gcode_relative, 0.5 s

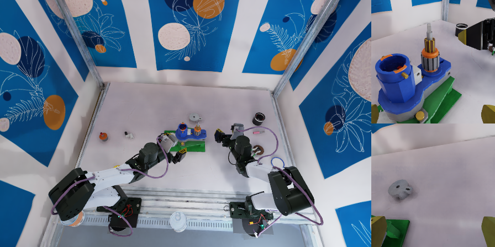R 360 -197 128, 92 26 -28, 18 -95 -26, 83. L 257 51 169, 69 -68 -25, -71 -71 0, 88. Camera -165 18 991, 55 0 -84, 4 -100 3

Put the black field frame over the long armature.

T1 G91 G1 X23.2 Y-53.2 Z-5.5 A0.5 B10.8 C-16.7 S83.1
T2 G91 G1 X0.0 Y0.0 Z0.0 A0.0 B0.0 C0.0 S88.5
